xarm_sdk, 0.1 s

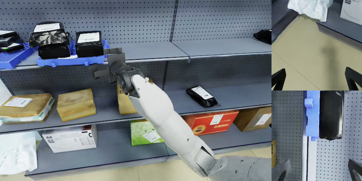R 634 -281 35, 96 -27 -11, 10 -5 99, 89. L 596 282 -472, 78 8 -62, -1 -99 -14, 90. Base. Head -44 37. Camera 176 7 275, 58 -55 -60, -69 -72 0
right.set_servo_cartesian([633.9, -281.3, 35.2, 96.4, -0.9, 73.9])
right.set_gripper_position(841)
left.set_servo_cartesian([595.6, 282.0, -472.1, -167.2, -50.7, -10.6])
left.set_gripper_position(846)
base.move(0.0, 0.0, 0.0)
head.move(-43.7, 37.0)

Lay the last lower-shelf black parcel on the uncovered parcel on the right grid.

right.set_servo_cartesian([618.9, -302.5, 22.7, 97.2, -0.8, 73.3])
right.set_gripper_position(850)
left.set_servo_cartesian([595.5, 282.0, -472.0, -167.2, -50.7, -10.6])
